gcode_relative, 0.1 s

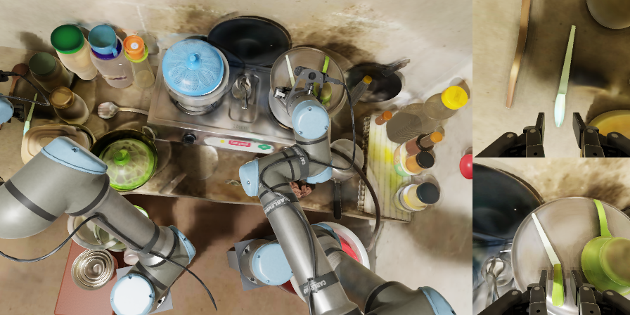R 469 -355 328, 59 -28 -76, -43 -90 0, 32. L 635 535 77, 0 -1 -100, -12 -99 1, 38. Camera 76 9 1203, 25 -16 -96, -21 -97 11

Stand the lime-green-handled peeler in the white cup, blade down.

T1 G91 G1 X0.4 Y-0.3 Z-1.4 A0.0 B0.0 C0.0 S31.0
T2 G91 G1 X0.0 Y0.0 Z0.0 A0.0 B0.0 C0.0 S37.7
